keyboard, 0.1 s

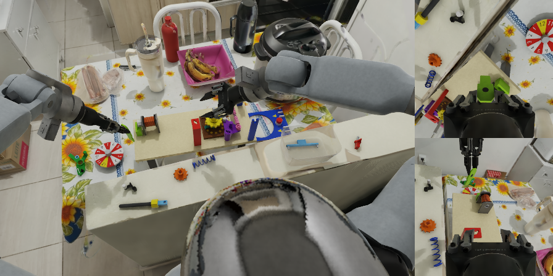R -15 675 529, -69 70 21, -3 -32 95, 52. L -267 734 486, 46 86 24, -78 25 58, 33. Camera 1019, 0 85 53, 100 0 0

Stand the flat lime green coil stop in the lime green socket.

L> d1 r1 w8 i1 e5 j1 x33
